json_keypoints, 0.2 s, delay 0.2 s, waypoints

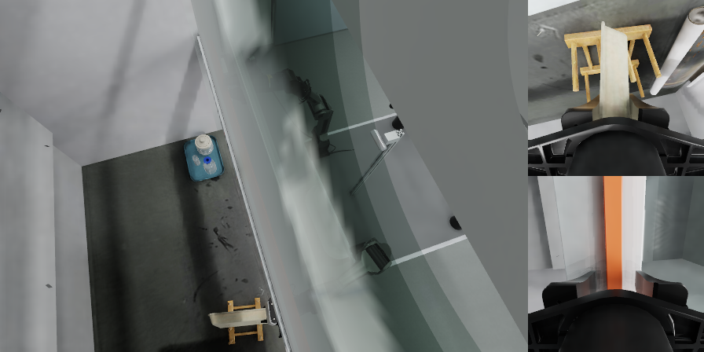R 425 -306 566, 98 -2 21, -21 0 98, 49. L 536 372 142, 75 -3 -66, 20 96 19, 31. Camera 522 328 1325, -13 -37 -92, -94 33 0
{"right": {"points": [307.6, -303.9, 540.7, 432.1, -306.3, 532.7, 417.6, -306.3, 599.7]}, "left": {"points": [446.0, 375.7, 221.3, 541.2, 396.8, 146.9, 530.8, 347.7, 137.2]}}

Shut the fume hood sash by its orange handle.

{"right": {"points": [308.6, -303.2, 541.1, 433.1, -305.5, 533.2, 418.7, -305.8, 599.7]}, "left": {"points": [443.7, 372.7, 224.2, 538.1, 385.6, 148.0, 528.2, 343.0, 141.3]}}
